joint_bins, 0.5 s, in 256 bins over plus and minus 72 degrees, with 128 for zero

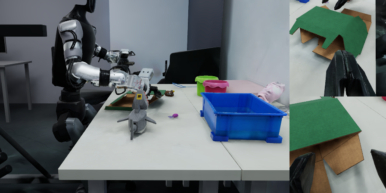R joints -26 -32 12 15 13 8 55, 311 -78 58, 40 82 -42, 90 -44 -1, 74. L joints 15 64 5 8 -48 -22 -76, 181 206 127, 31 -89 -34, -94 -33 1, 0. Camera 307 -1138 272, -2 98 -20, 100 2 0

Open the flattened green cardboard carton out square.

100 148 129 204 123 76 142 234 128 128 127 128 128 128 128 0
